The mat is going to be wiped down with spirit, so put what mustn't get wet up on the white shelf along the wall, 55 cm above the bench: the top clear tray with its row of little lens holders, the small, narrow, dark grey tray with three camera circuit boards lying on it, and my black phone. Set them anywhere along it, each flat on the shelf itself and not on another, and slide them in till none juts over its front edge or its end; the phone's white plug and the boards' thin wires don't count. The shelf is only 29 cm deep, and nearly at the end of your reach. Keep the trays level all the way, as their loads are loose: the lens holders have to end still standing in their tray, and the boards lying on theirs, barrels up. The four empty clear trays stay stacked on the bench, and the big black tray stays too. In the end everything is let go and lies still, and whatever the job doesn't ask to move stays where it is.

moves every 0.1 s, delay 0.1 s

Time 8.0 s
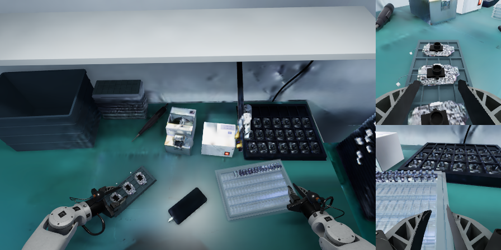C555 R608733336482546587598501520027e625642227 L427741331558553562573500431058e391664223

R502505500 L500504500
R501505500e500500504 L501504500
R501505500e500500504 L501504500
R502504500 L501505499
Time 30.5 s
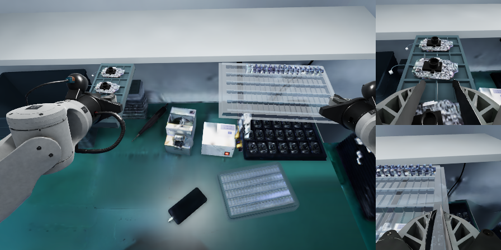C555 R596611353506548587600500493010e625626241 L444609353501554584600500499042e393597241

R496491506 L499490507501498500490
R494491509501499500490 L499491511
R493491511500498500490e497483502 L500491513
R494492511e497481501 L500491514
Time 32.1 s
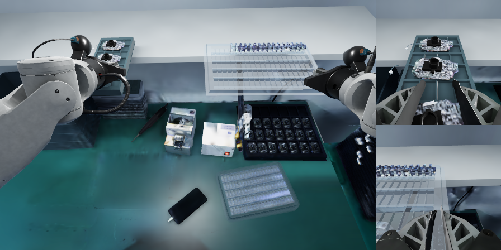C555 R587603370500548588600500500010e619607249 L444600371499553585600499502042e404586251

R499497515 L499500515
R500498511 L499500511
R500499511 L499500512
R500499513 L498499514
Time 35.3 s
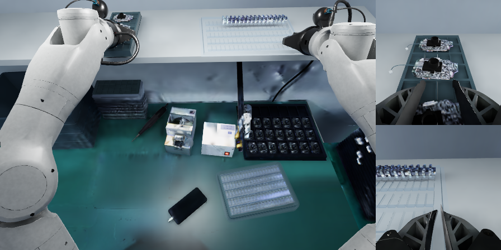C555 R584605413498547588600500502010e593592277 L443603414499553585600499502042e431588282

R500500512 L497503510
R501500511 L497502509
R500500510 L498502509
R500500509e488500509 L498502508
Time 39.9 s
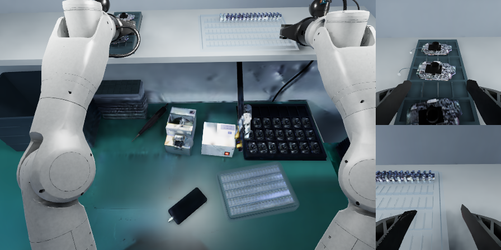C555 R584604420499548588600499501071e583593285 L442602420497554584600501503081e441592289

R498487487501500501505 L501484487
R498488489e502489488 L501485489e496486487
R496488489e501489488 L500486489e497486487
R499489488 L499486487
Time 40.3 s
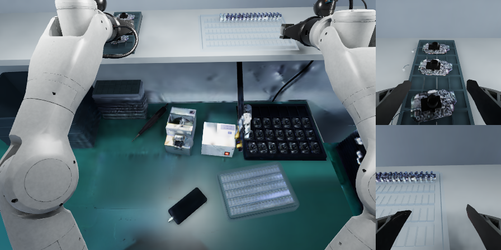C555 R584601416499548588600500501081e587590280 L442599415498554584600500503081e437586284

R499488487 L500485487
R499488487 L499484487
R499488487 L500485487
R498489487 L500485487
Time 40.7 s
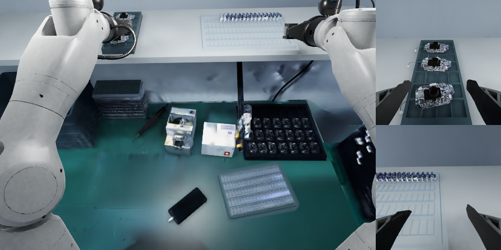C555 R584597411499547588600500501081e589587276 L442596410498554584600500503081e435582279

R499490489 L500487489
R498493494 L500490494
R499496498e497495497 L500493498
R499497499 L501495500
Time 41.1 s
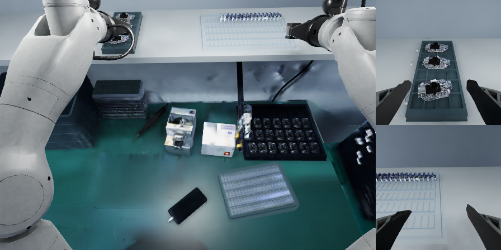C555 R584595407499547588600500501081e591585273 L442593407498554584600500503081e433580275

R500496499 L500495500
R499496500 L500496500
R498497500 L501497500
R499497500
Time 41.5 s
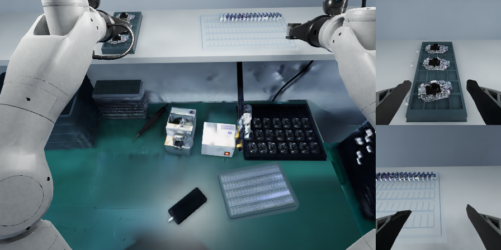C555 R585595407499547588600500501081e590585272 L442593407498553585600500503081e433580275

R499498500
R499498500
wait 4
L497500499e499500499
L487499497501501502500e493498494
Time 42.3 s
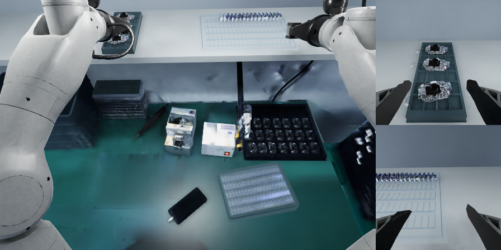C555 R584595407499547588600500501081e590585272 L442592407498553585600500503081e432580275

L474500494503502504500e484497487
L461502489503502504500e475496480
L455508483503504504500e468497474
L454516477503507504500e463500468
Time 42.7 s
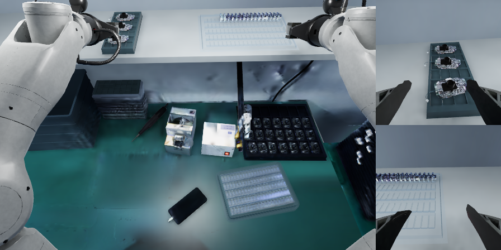C555 R584595407499547588600500501081e590585272 L433592403499549587600505499081e426579269

L460529470501511504500e459504464
L470540463499514503500e458509462
L486551456498518501500e459515461
L504560448496523499500e460521461
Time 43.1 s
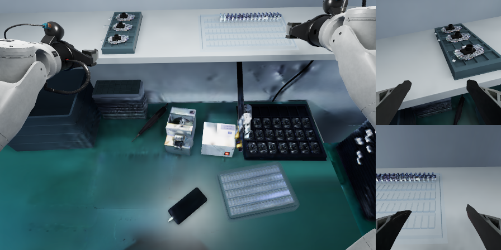C555 R584595407499547588600500501081e590585272 L421605391512548587597512480081e411581254

L522565440495527497500e462526464
L539563435496529496500e466530468
L552559430496531495500e470532473
L559549428496531494500e475532478
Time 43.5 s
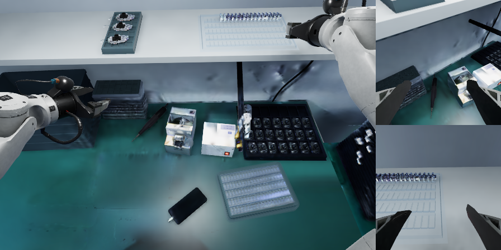C555 R584595407499547588600500501081e590585272 L433631367546552572582507443081e398591241

L556540431497529494500e480530484
L549529439499525495500e485526489
L537520452499520497500e489520493
L523510470499512498500e494513497
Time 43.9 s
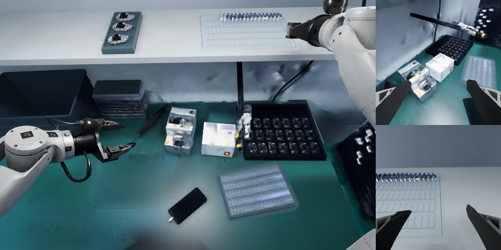C555 R584595407499547588600500501081e590585272 L455646342573550547554500416081e391601234

L509504488500505499500e497506499
L502502497
L500502499
L500502499
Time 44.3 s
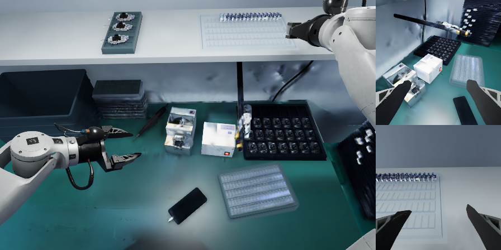C555 R584595407499547588600500501081e590585272 L459647337576549542548500412081e389605233

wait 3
L498507501499499500500e498504500
L491524506499496500500e495513501
L483549511498492501500e490526502
L480572510496489501500e488539503
L484591505495489501500e488550504
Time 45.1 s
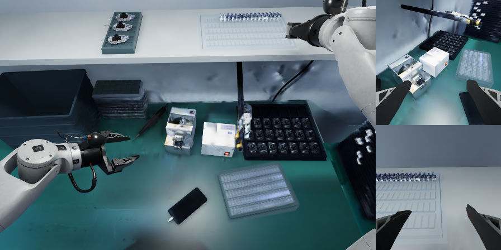C555 R584595407499547588600500501081e590585272 L454661340572551547555500416081e387612234

L495603497495490502500e490559505
L511609487495492502500e495566504
L530607476495495501500e501569504
L548596469497498500500e507570504
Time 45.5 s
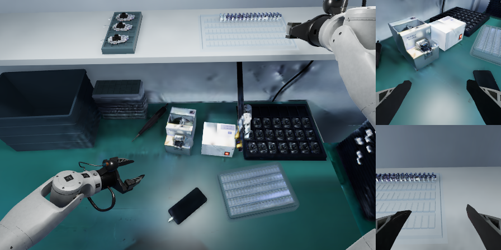C555 R584595407499547588600500501081e590585272 L452703338562558554566499425081e384635235

L562583461499500498500e513567502
L572564458500502497500e518561501
L573544459501502496500e520553501
L567527464503503496500e520543500
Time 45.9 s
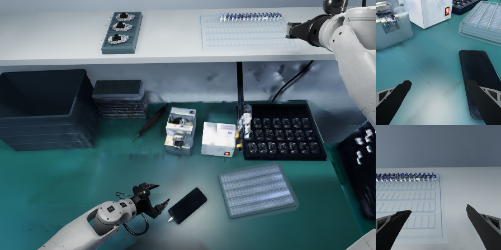C555 R584595407499547588600500501081e590585272 L476734326561557554566500425081e389659236

L553514471503503496500e517531500
L533506482501501497500e511518500
L514502493e505507500
L503500498
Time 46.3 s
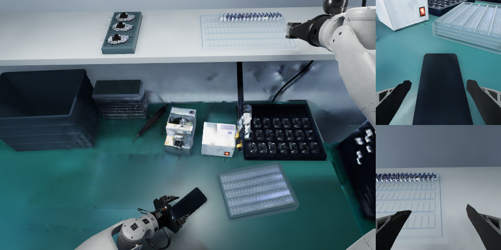C555 R584595407499547588600500501081e590585272 L494740317565553555564500424081e394671237

hold
hold
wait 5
L502503501
L504506501
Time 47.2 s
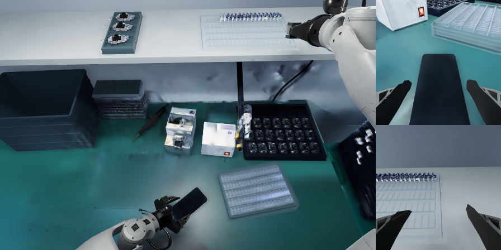C555 R584595407499547588600500501081e590585272 L495739317565553555565500424081e395671237

L505507501
L504506501
L504505502
L504504501
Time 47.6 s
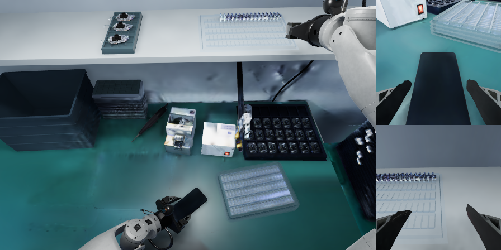C555 R584595407499547588600500501081e590585272 L496742317565553555565500424081e396673237

L504504501
L503504501
L502503501
L501503500
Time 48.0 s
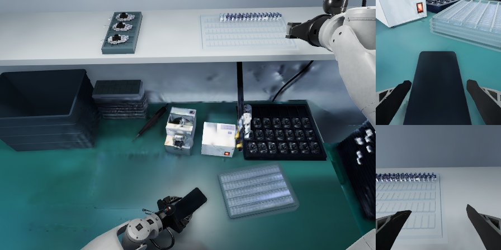C555 R584595407499547588600500501081e590585272 L497743318565553555565500424081e397675237

L501504500
L501504500
L501504499
L501504500
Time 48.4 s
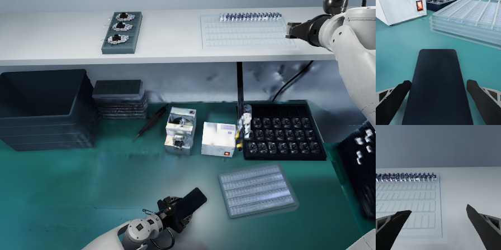C555 R584595407499547588600500501081e590585272 L497745318565553555565500424081e397676237

L501504500
L501504499
L501504499
L501504499
